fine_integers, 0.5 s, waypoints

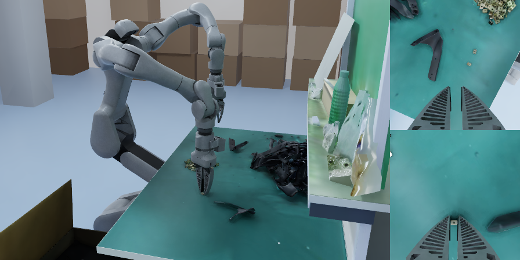R 492 -322 19, -1 -1 -100, 88 -47 0, 16. L 364 233 116, 1 0 -100, -87 -50 0, 24. Camera 964 -1733 812, -32 88 -34, 94 34 0
49222,-32205,1903,26951,16110,-134,1608,36381,23336,11585,-27199,15711,-142,2398

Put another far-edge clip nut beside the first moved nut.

49280,-28831,5261,27431,15230,-12,1929,36362,23350,11575,-27203,15704,-120,2534
